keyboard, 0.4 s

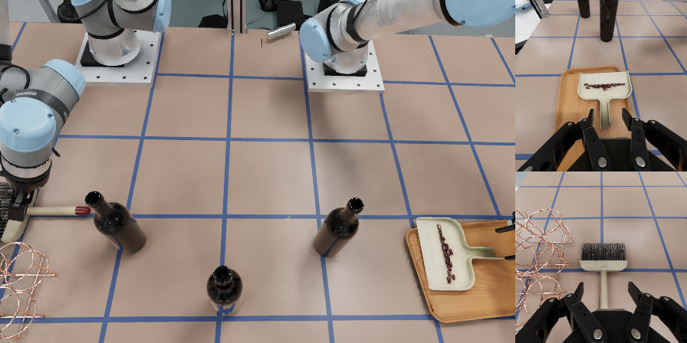R -491 703 321, -48 88 -2, -1 1 100, 87. L 588 709 227, -55 84 2, 0 -2 100, 60. Camera 801, 4 87 49, 100 -4 0

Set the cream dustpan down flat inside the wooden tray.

R> x1 L> a2 f21 i2 x4
